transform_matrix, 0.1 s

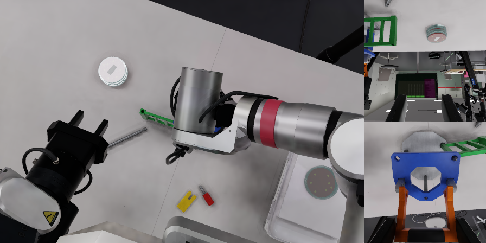R 359 30 175, 28 -3 -96, 14 99 1, 74. L 232 240 204, 83 -2 -56, 2 100 -1, 42. Camera 165 19 1067, 15 5 -99, 33 -94 0
right matrix: -0.951 0.140 0.276 0.359 0.136 0.990 -0.034 0.030 -0.278 0.005 -0.961 0.175; gripper: 0.074
left matrix: -0.562 0.023 0.827 0.232 0.008 1.000 -0.022 0.240 -0.827 -0.005 -0.562 0.204; gripper: 0.042

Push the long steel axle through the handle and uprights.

right matrix: -0.952 0.135 0.274 0.358 0.132 0.991 -0.032 0.030 -0.275 0.005 -0.961 0.171; gripper: 0.034
left matrix: -0.561 0.023 0.827 0.232 0.008 1.000 -0.022 0.240 -0.828 -0.005 -0.561 0.204
